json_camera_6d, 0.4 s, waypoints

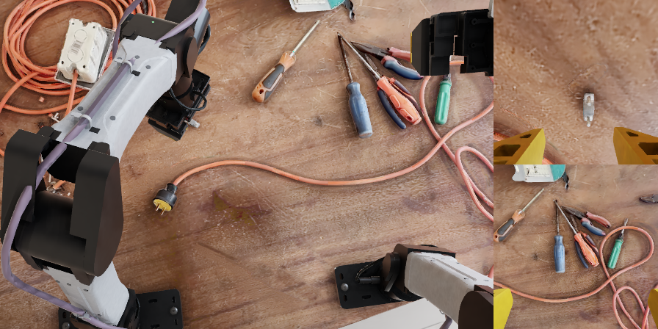R 261 -145 547, -5 -25 97, 99 -10 3, 94. L -110 -85 796, -3 26 97, 46 -86 24, 45. Camera 814, 0 -22 -97
{"right": {"position": [0.261, -0.145, 0.547], "rotation": [-0.085, -0.962, -0.258, 0.995, -0.096, 0.031], "gripper": 0.094}, "left": {"position": [-0.110, -0.085, 0.796], "rotation": [-0.889, -0.449, 0.091, 0.457, -0.855, 0.245], "gripper": 0.045}}

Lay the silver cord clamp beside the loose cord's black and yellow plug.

{"right": {"position": [0.261, -0.145, 0.547], "rotation": [-0.085, -0.962, -0.258, 0.995, -0.096, 0.031], "gripper": 0.094}, "left": {"position": [-0.099, -0.095, 0.798], "rotation": [-0.901, -0.422, 0.101, 0.434, -0.873, 0.222], "gripper": 0.045}}
